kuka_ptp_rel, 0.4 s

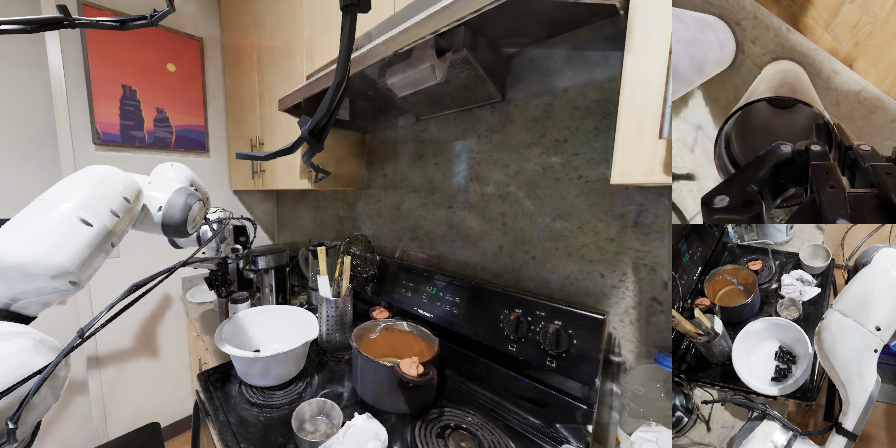R joints 38 48 21 -74 -19 119 29, 453 589 108, 0 0 -100, -53 85 0, 8. Camera 145 -452 518, 64 75 -12, 76 -65 0

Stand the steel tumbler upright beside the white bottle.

PTP_REL {A1 -0.08, A2 -0.04, A3 0.14, A4 -0.09, A5 -0.12, A6 0.18, A7 -0.02}
GRIP(30.1)
